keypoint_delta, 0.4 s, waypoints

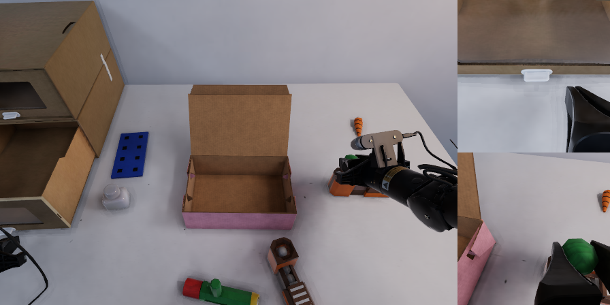R 262 469 377, -16 57 81, 98 -1 21, 31. L -454 540 226, -4 68 74, 100 0 5, 0. Camera 575, -1 76 65, 100 1 0

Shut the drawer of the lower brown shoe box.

R498508501506493504483495500 L500500500
